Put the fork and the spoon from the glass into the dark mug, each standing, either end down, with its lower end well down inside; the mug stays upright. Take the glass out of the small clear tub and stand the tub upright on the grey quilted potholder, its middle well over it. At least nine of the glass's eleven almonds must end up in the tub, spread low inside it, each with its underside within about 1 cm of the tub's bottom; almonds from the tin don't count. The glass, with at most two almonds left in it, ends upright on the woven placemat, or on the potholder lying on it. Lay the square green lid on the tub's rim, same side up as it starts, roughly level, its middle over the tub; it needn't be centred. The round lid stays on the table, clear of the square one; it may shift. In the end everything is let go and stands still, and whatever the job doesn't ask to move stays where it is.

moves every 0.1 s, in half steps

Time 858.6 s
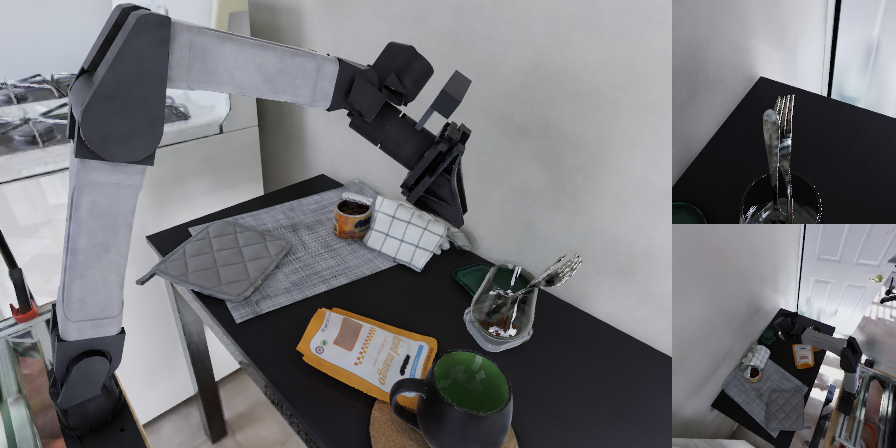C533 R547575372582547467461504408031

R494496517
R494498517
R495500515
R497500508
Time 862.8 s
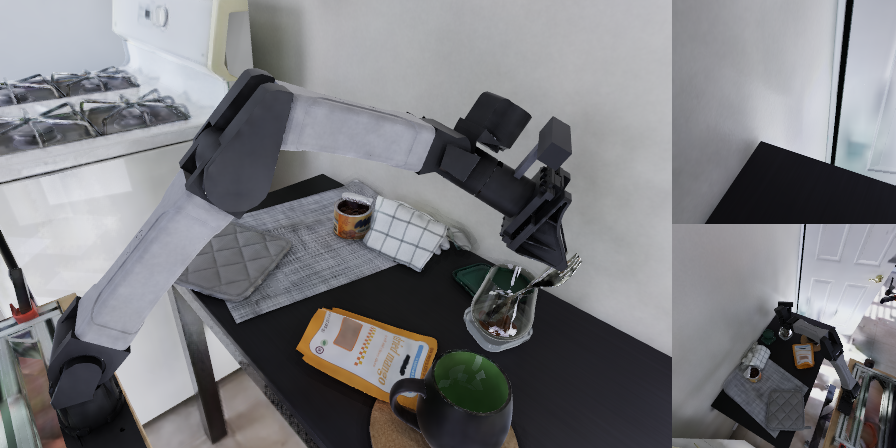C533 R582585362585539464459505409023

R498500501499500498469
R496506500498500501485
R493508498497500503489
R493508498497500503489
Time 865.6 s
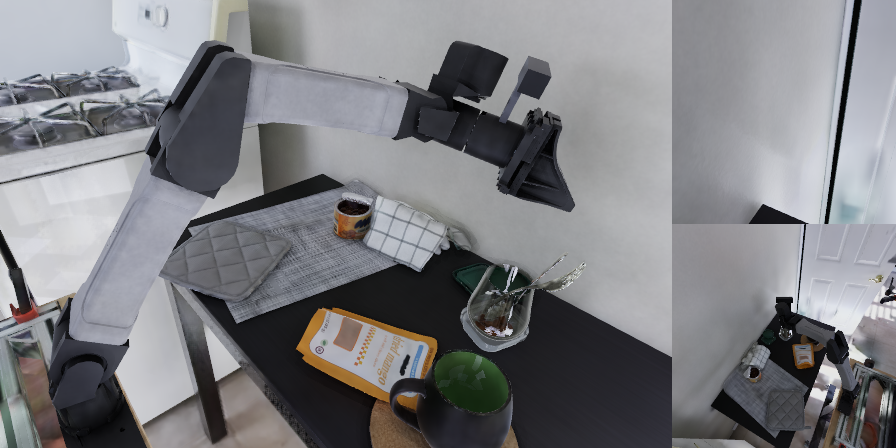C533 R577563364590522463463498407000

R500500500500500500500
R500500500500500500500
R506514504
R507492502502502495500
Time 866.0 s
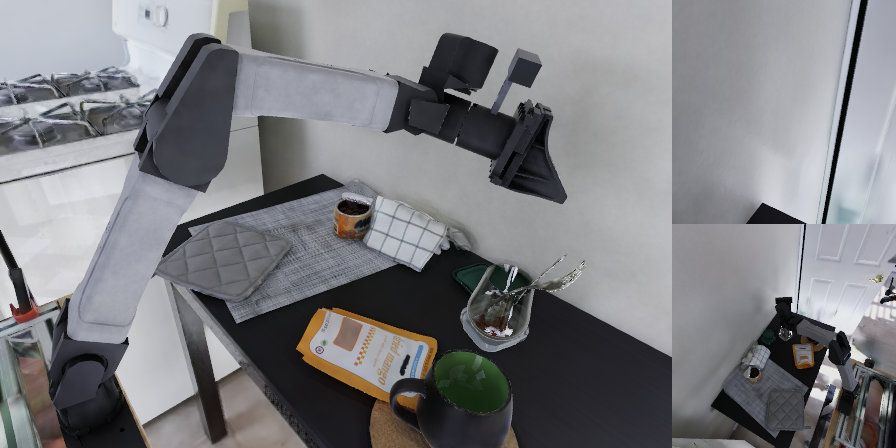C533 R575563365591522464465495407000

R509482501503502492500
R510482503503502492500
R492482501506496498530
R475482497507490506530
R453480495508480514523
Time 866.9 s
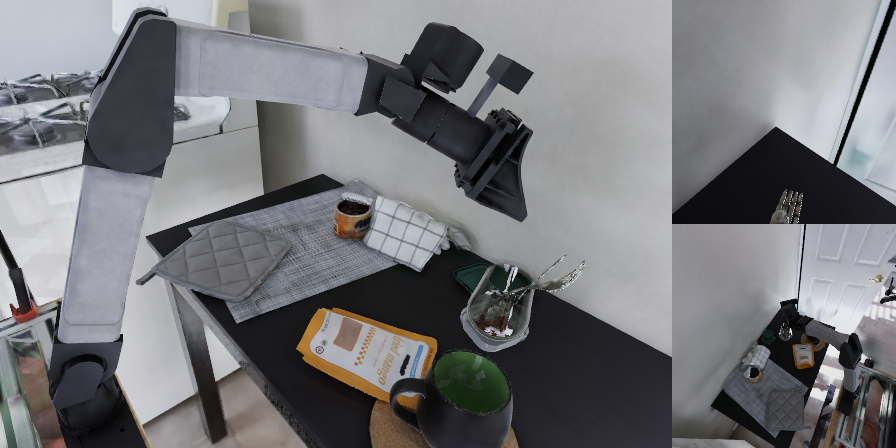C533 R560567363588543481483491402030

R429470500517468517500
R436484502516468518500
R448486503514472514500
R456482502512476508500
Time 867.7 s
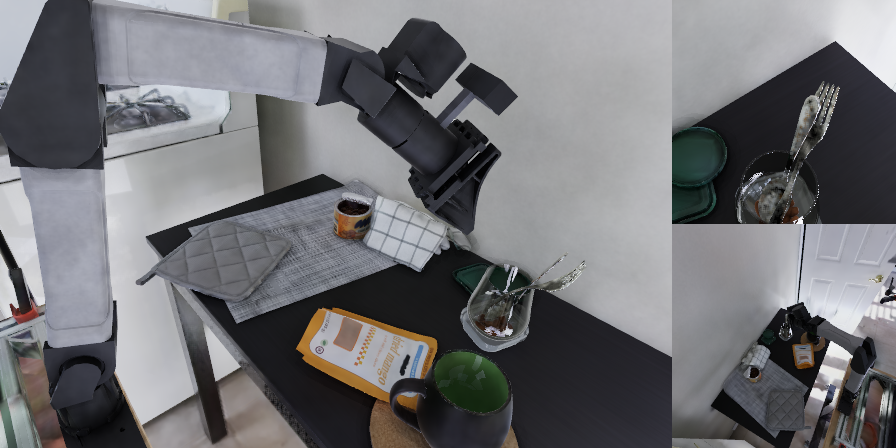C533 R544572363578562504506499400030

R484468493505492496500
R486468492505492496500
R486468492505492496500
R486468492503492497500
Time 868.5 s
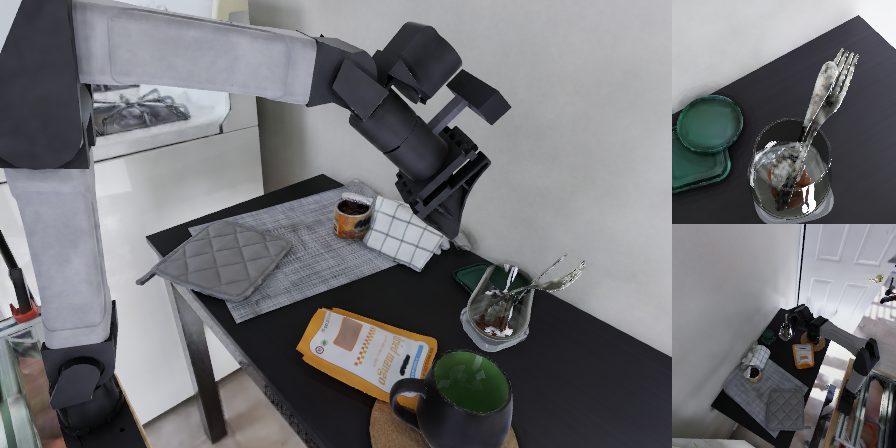C533 R540574363574567511513502401030

R503462490503502490500
R503462490500502489500
R505460491502502488500
R505464491501502491500
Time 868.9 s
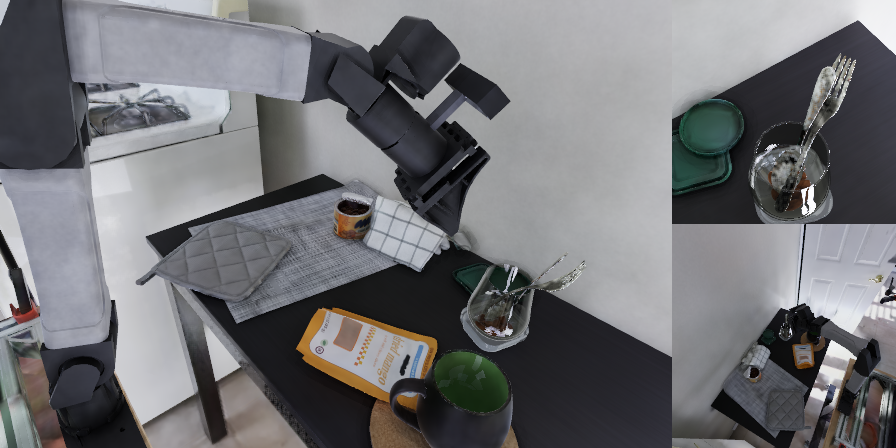C533 R539571362575565511513502401030

R506476493502502493500
R506484500
R507488502
R505488502
R505488502
R505488502
R505488502
R505488502
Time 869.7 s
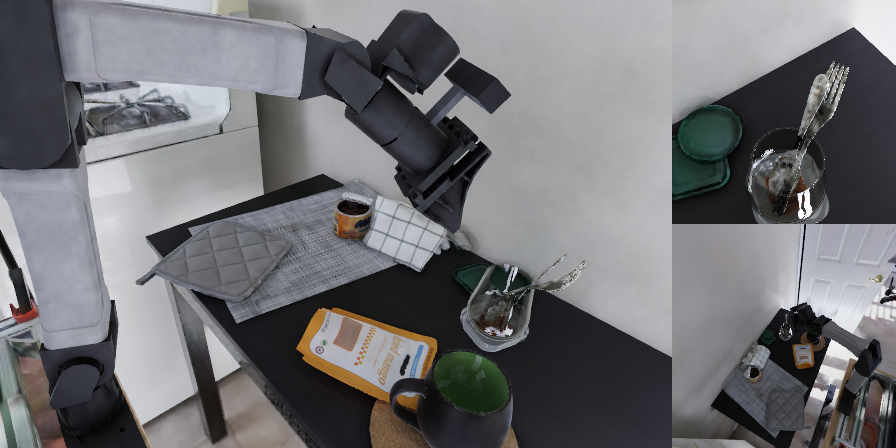C533 R540570362576565511513502401030

R504490500
R503494501
hold
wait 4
R506504489504490499490
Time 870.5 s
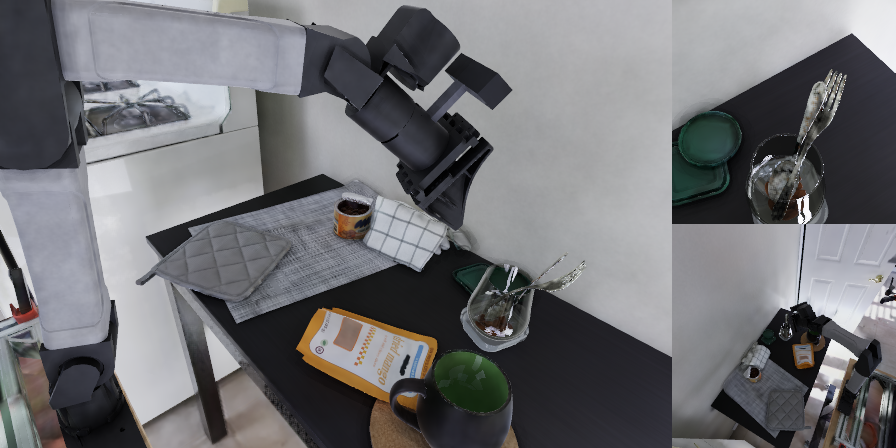C533 R540569361577563511513502401026

R514508475507482497490
R519520456513470499500
R514540447514460503500
R511562453516448509500
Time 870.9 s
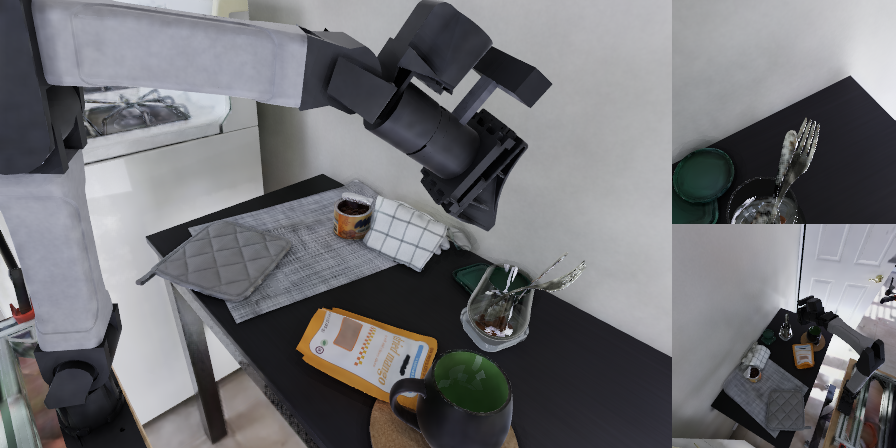C533 R547565352580555522521507403021

R511572463517440510500
R519578473521434509500
R527588481521434511500
R517566500518448508500
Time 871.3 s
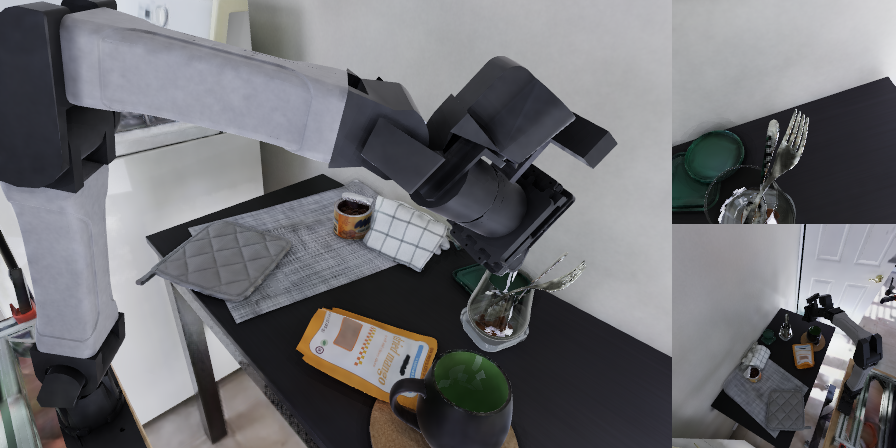C533 R552572342572554544543516411021

R517542506518452502500
R517528506519456499500
R522534500519458499500
R509546494516470507500
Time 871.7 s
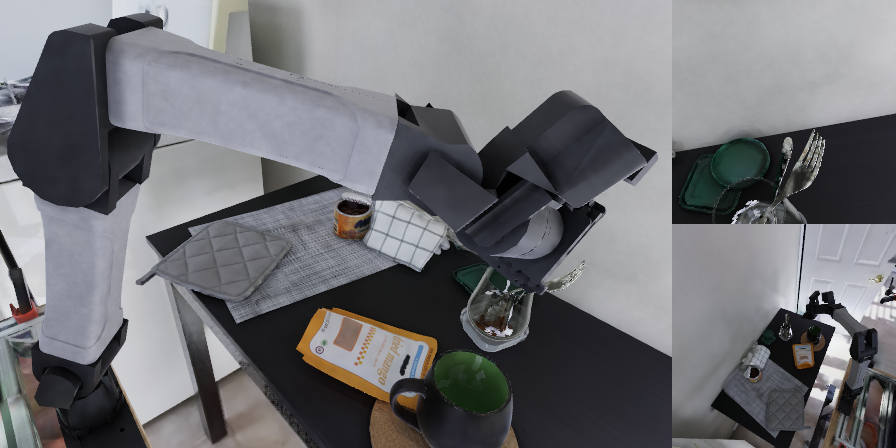C533 R557572341564547560559519422021

R506550498514472508500
R508542503511474506500
R511538500511476506500
R511542496511480506500
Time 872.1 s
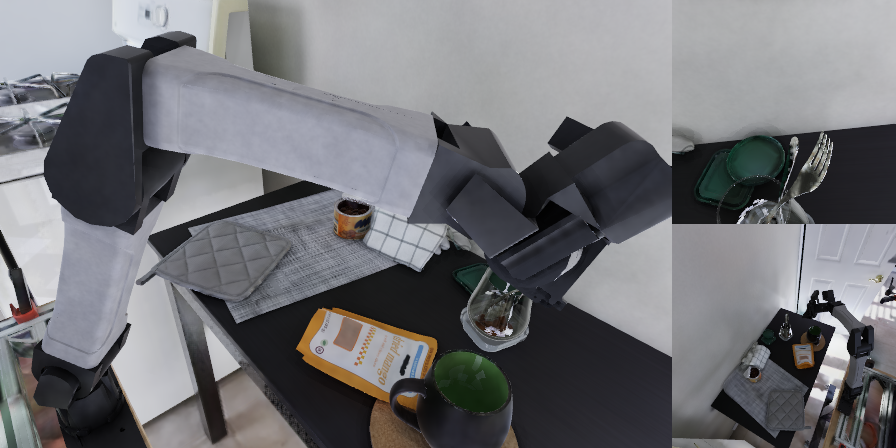C533 R559573340558545568567522429021

R510544492511482506500
R508544493511482506500
R509544494512482508500
R505542496509486507500
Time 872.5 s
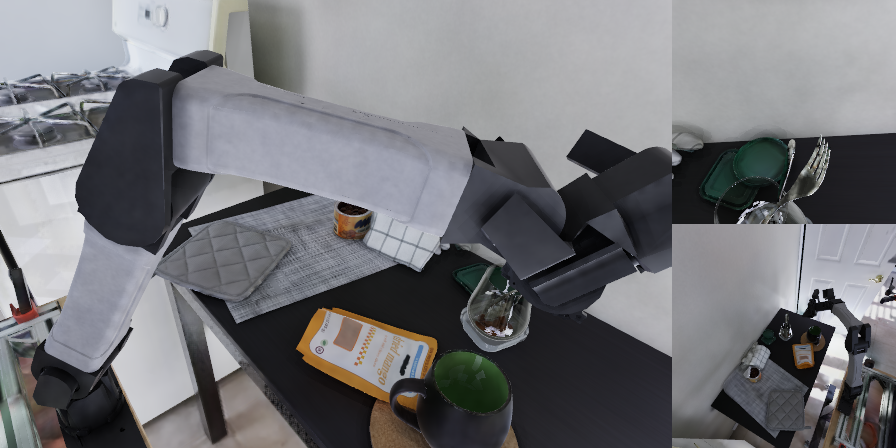C533 R561575339553542574573523435021

R500540500507492508500
R496538501506494510500
R496538501506496510500
R497538499506496510500
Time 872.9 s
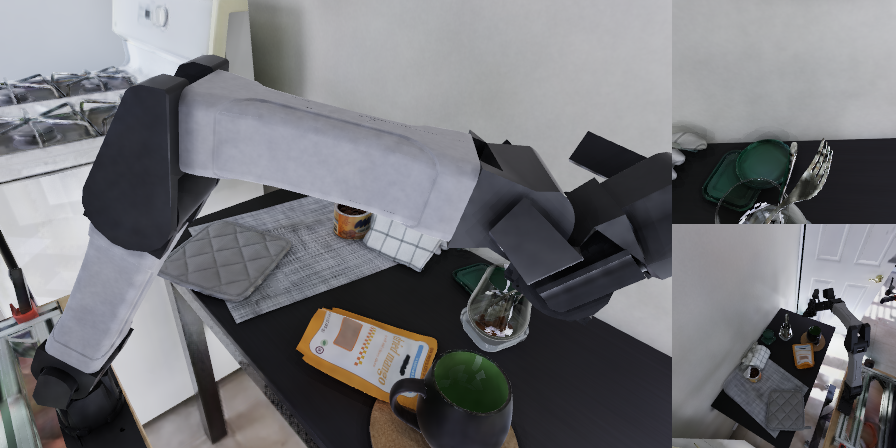C533 R561574339552541575574523437021

R497542499506496510500
R497538499504498511500
R497524497503500507500
R497508499
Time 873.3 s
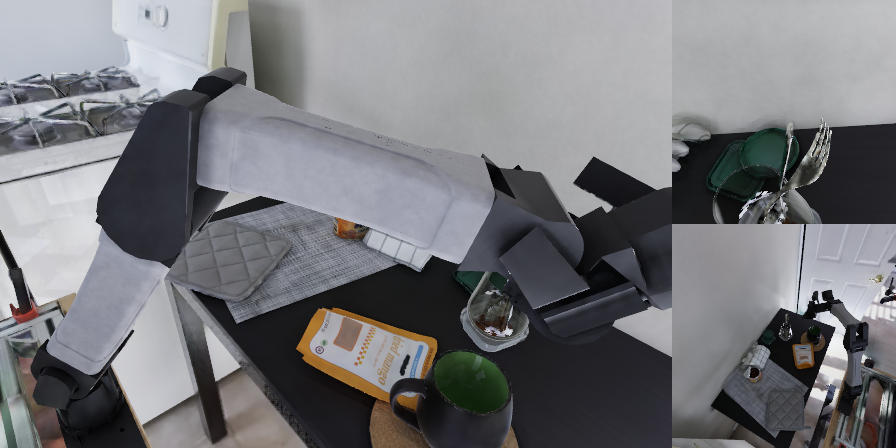C533 R561579339549542577574527438021

hold
hold
hold
R511508506507498497500
R524512512515496494500
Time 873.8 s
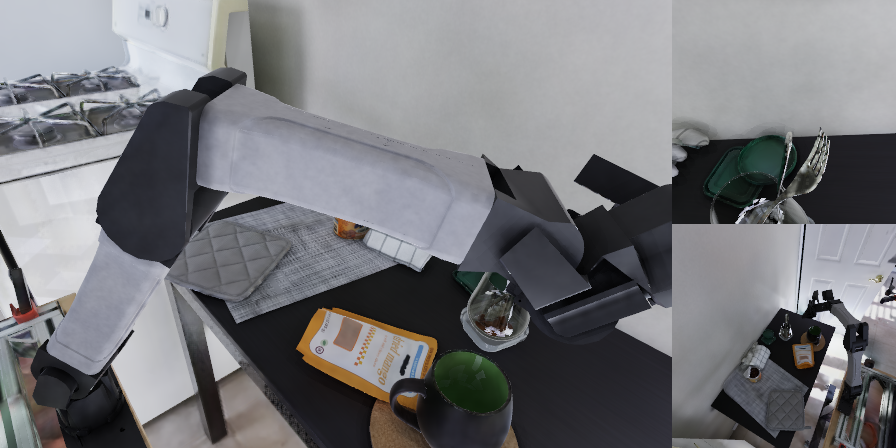C533 R563578339550538577576524439021

R538526520526492494500
R540544525534490499500
R541552538540486504500
R534552547542484509500
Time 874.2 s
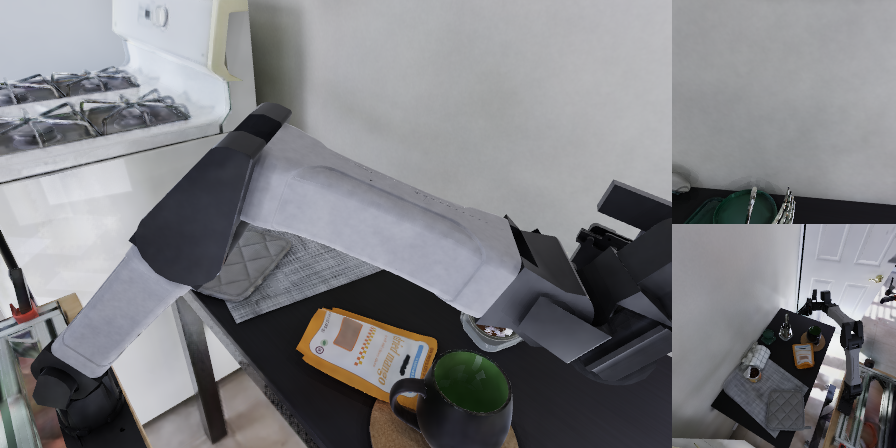C533 R575580341551519584582517446021

R523548560538486515500
R515546565533488524500
R500538560524490527500
R498530565517492526500
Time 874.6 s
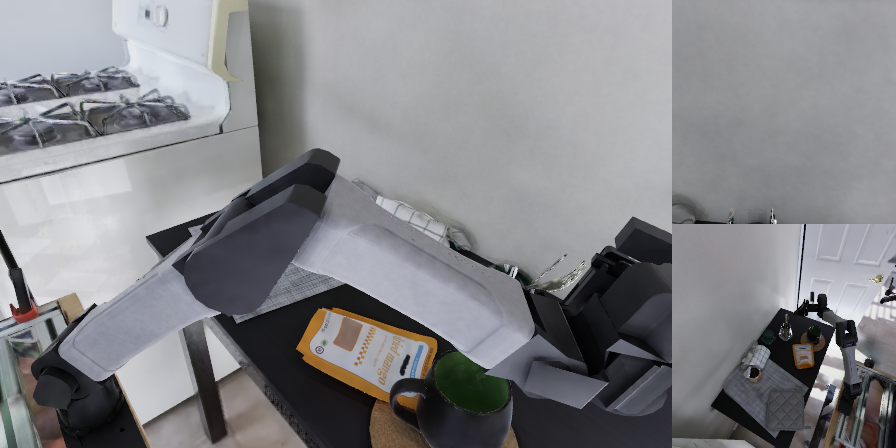C533 R580585346547508588584526452021

R505514561509494518500
R510504554506496509500
R516502545504498505500
R517500538
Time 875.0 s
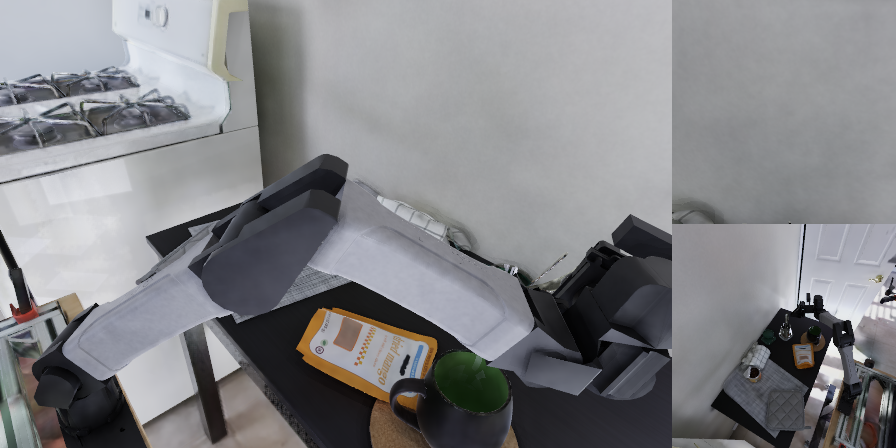C533 R580586352544507589584531456021

R518500534
R517500532
R518498534
R518500536
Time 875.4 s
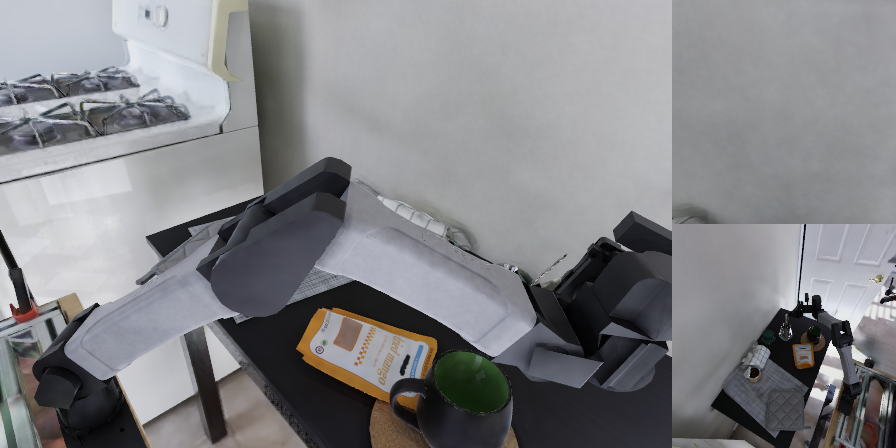C533 R581587355544507589584532456021

R518500534
R514500529
R511500522
R510500520
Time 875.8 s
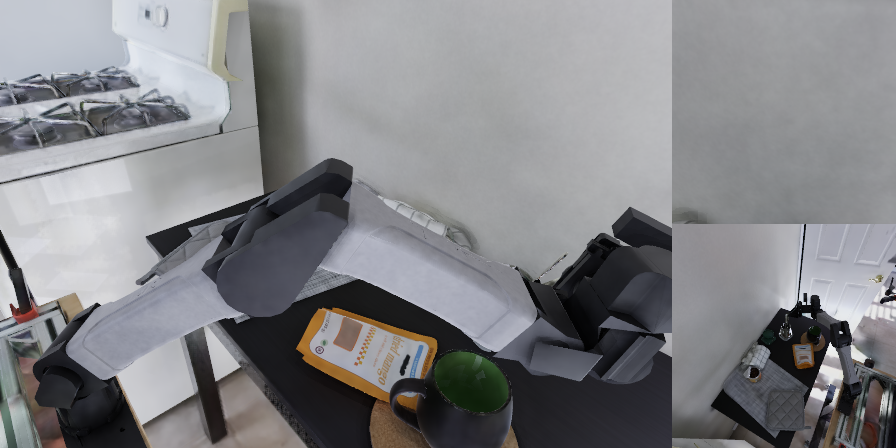C533 R582587356544507589584532456021

R509500518
R509500518
R507500517
R503500512
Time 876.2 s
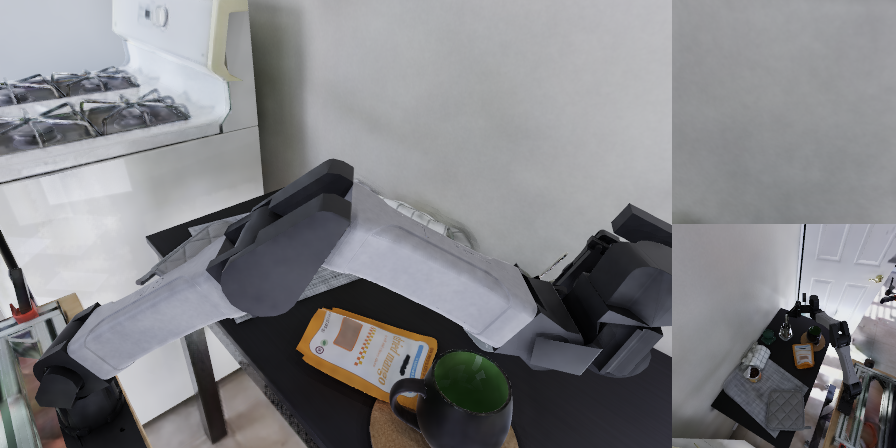C533 R583587358545507589584532455021

R501500504
hold
hold
hold
R501500497499500498479
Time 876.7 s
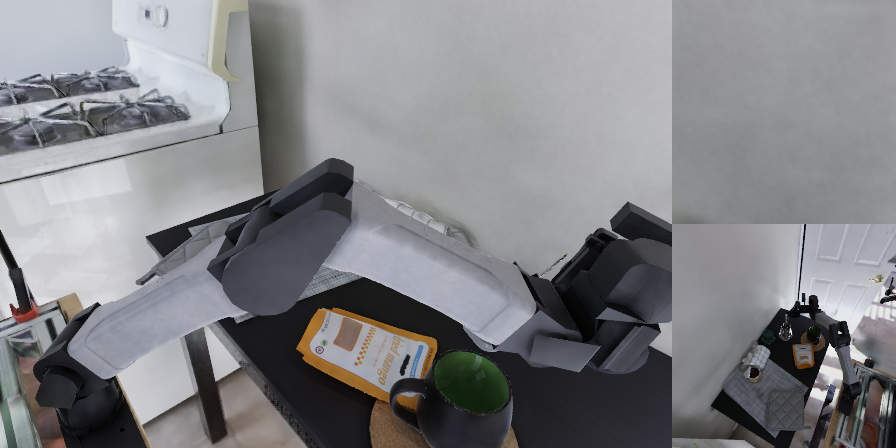C533 R583587359545507589584532456013

R501500497499500498480
R501500497500500500494
hold
hold
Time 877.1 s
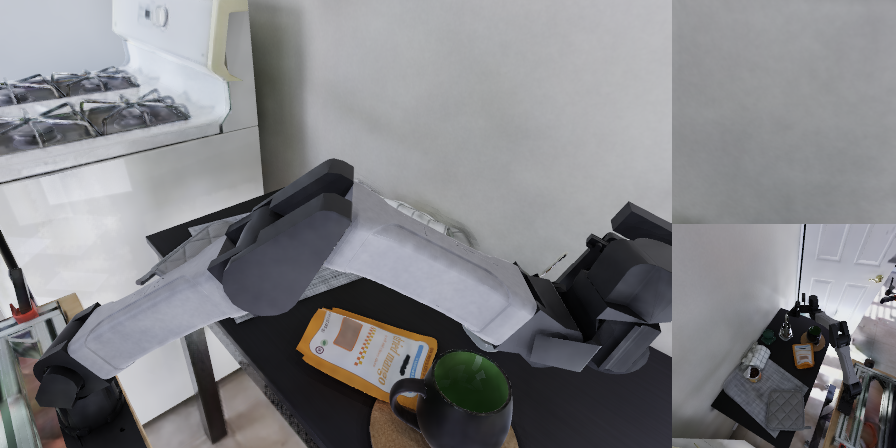C533 R584587359545507589583532455001

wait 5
R501488491499500498499
R504476483498500494499
R505448481494500490499
R507424474492500484499
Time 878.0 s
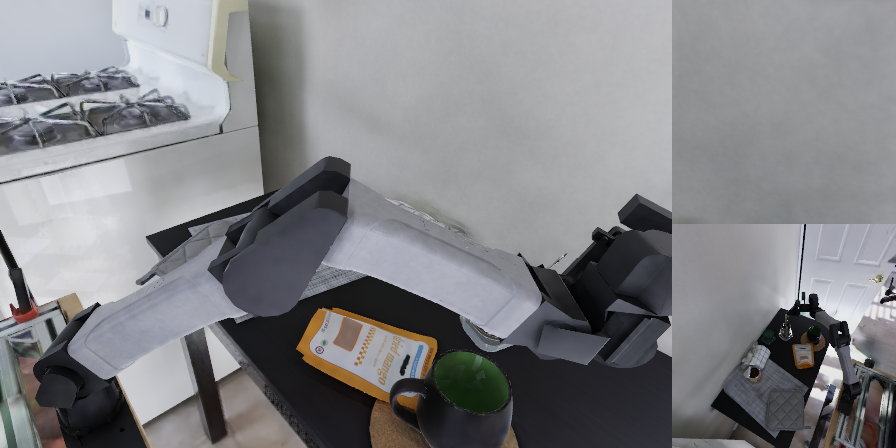C533 R584584358545509589583533455001

R502390473487500473499
R497358475485500463499
R483350494482498453499
R471336507479496446499
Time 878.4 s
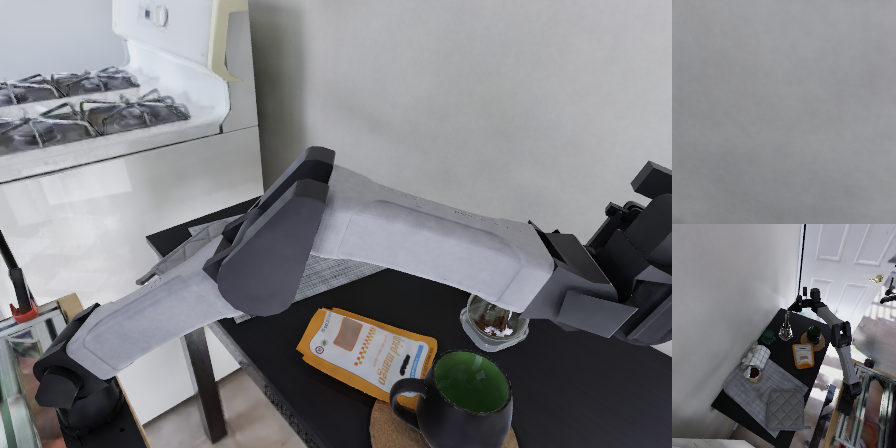C533 R584575356545511588585524453001

R473356508484498453499
R470358512483500451499
R464368518482500453499
R455372526481500456499
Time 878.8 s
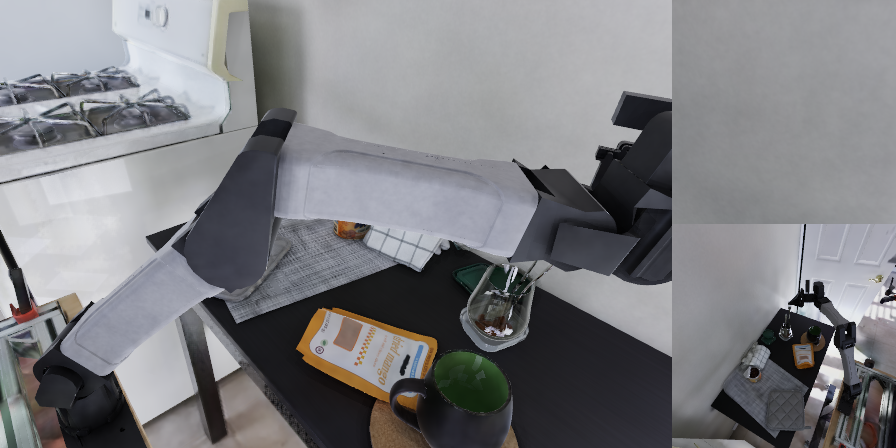C533 R582560356547509588588505453001

R448376531481500456499
R444400511482508464499
R445424487483518472499
R448458454485532484499
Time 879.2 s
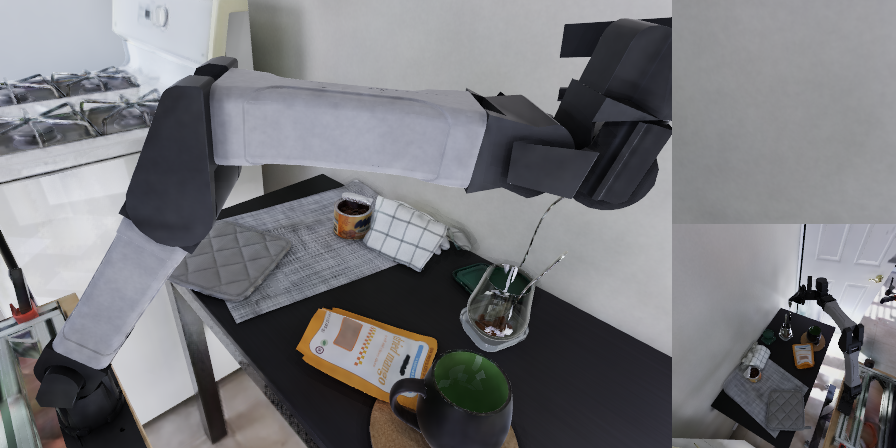C533 R574545358551508586586486451001

R450478434488542492499
R451486420490548495499
R454484404488552496499
R452484401488554496499
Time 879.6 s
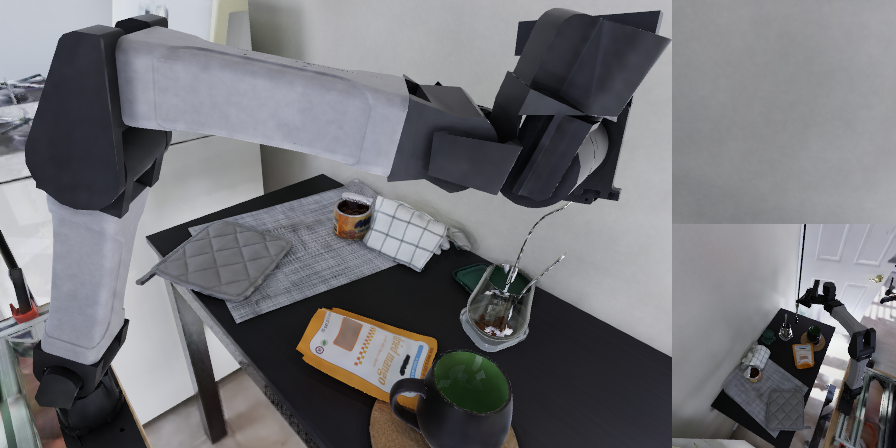C533 R567546348567513573574484434001

R450484401490554495499
R462484431491540495499
R464488437492536497499
R464496441493534498499
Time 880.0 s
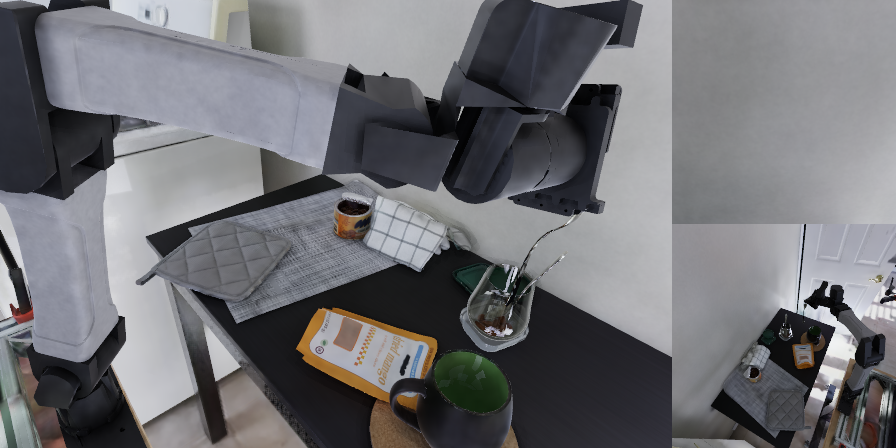C533 R563546338580516558560481422001

R461498438494534500499
R468490450495528498499
R468488457494524496499
R468492463495522498499
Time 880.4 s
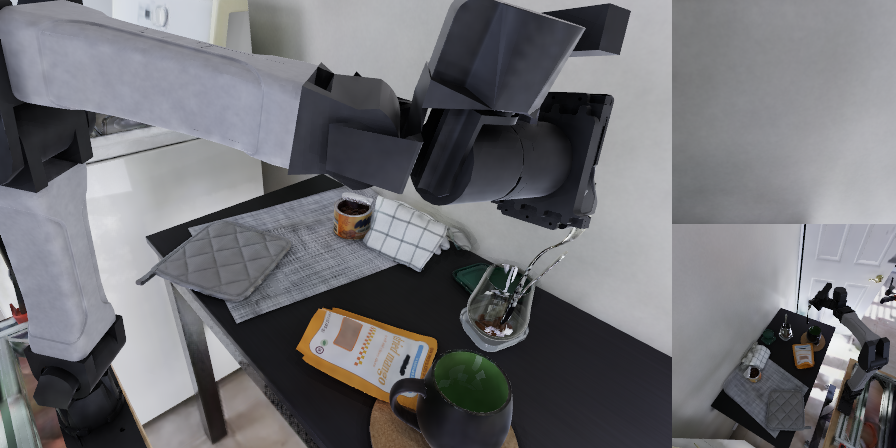C533 R560546331586518547550480416001

R468494463495520498499
R469492465495518498499
R468492468497516497499
R469492471497516497499
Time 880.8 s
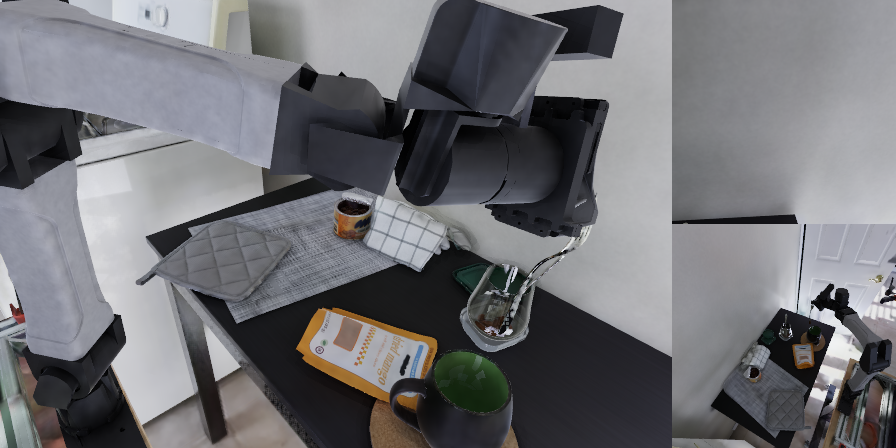C533 R559547328589519541544479413001

R468492474497516497499
R470490473497516497499
R472490477497512497499
R476488482497510497499
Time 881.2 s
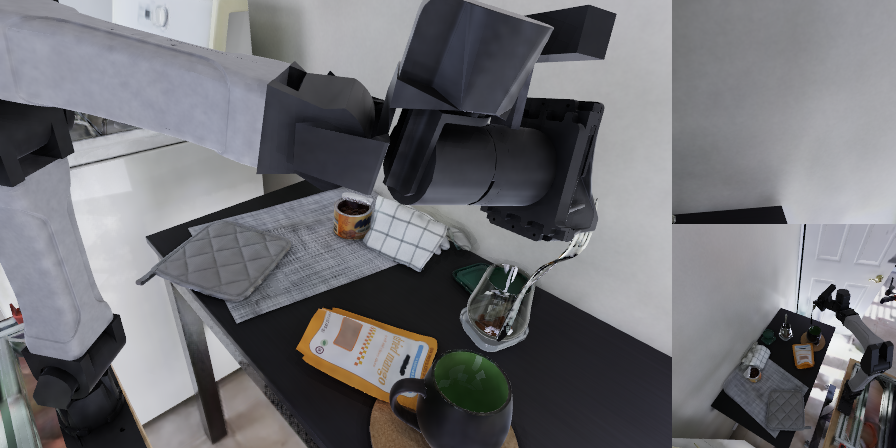C533 R558547325591519536540478411001

R475492486499506498499
R477492490
R476492492
R476492492
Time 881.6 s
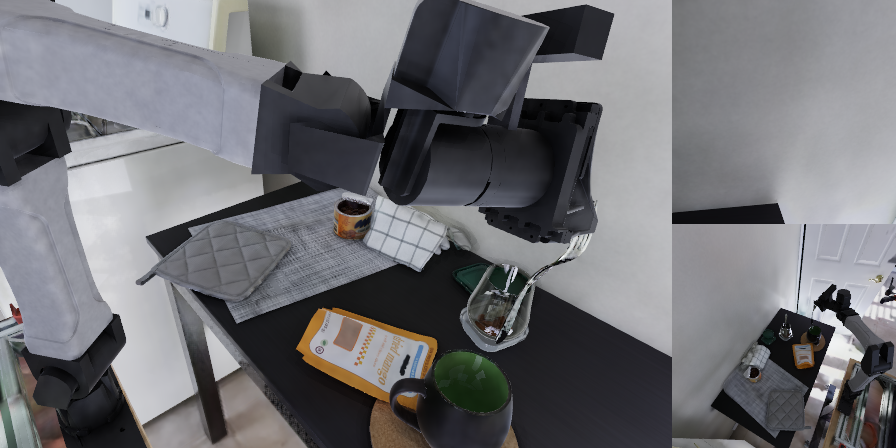C533 R557547324592519535539478411001

R481492495
R490494495
R495502498
R499506498
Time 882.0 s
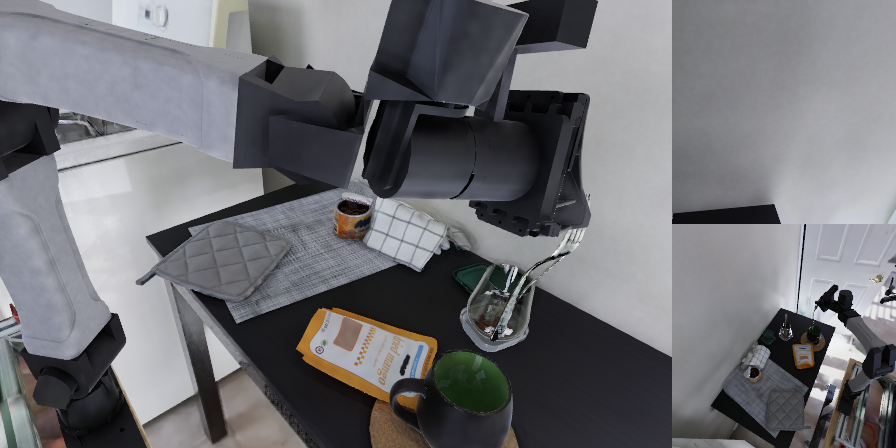C533 R555545324592519534538478410001

R499506498
hold
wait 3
R494506491502502499499
R487512479506502498499
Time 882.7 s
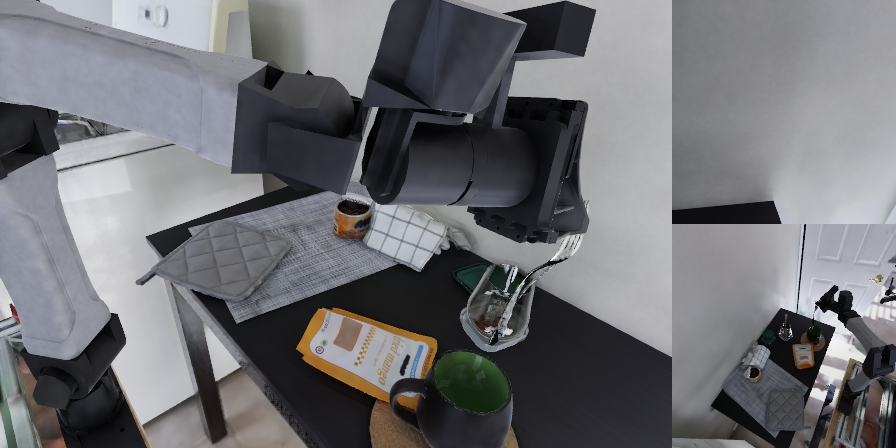C533 R554546323592519534537478410001

R480520467510502498499
R475526463512502497499
R474536472513498499499
R474544482513496499499
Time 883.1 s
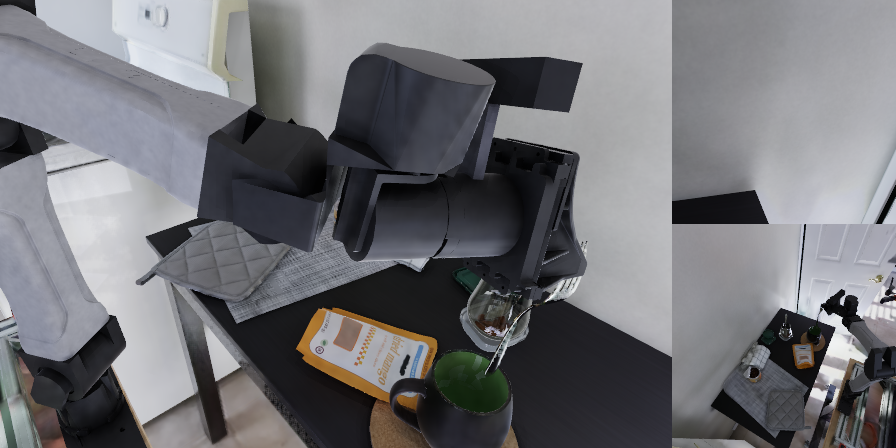C533 R551552314595515529531481407001

R478554494511494500499
R479564502509494501499
R484570508505492502499
R487568511505494502499
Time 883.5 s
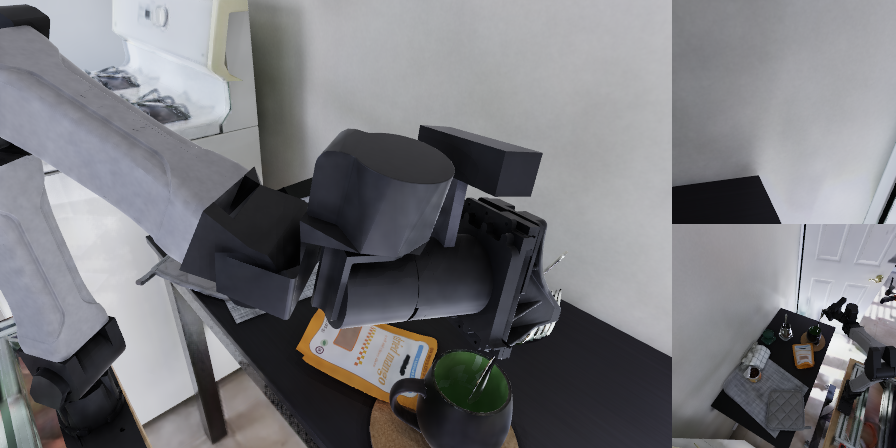C533 R548562313595513529531483406001

R492548512503494503499
R495546510504494505499
R498544507503494503499
R498548507503494503499
